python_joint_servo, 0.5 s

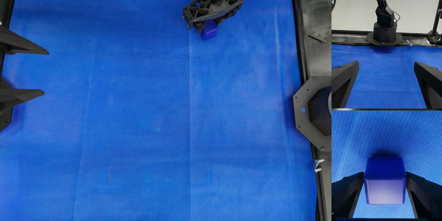R joints -38 23 13 0 56 28, 250 -143 35, -2 -3 -100, 42 -91 2, 41. L joints -1 -55 69 -1 -14 -1, -3 178 314, 0 -100 -1, -100 0 4, 56. Camera -138 -4 677, 21 -3 -98, 1 -100 4
right.servo_j([-0.663, 0.408, 0.221, -0.004, 0.972, 0.491])
right.gripper.move(0.041)
left.servo_j([-0.015, -0.954, 1.196, -0.025, -0.237, -0.020])
left.gripper.move(0.056)

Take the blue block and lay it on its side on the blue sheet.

right.servo_j([-0.431, 0.069, 0.318, 0.009, 0.910, 0.851])
right.gripper.move(0.024)
left.servo_j([0.025, -0.558, 1.296, 0.060, -0.809, -0.074])
